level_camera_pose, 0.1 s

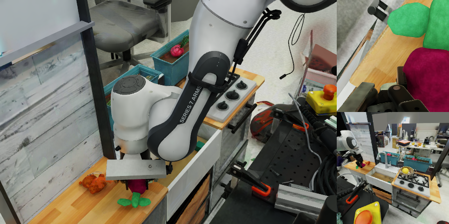R -85 773 627, -2 100 2, -100 -2 -3, 51. Camera 944, 0 63 77, 100 0 0
R479693407498600502400498497051

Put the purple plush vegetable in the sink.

R481691406500600500400500495011
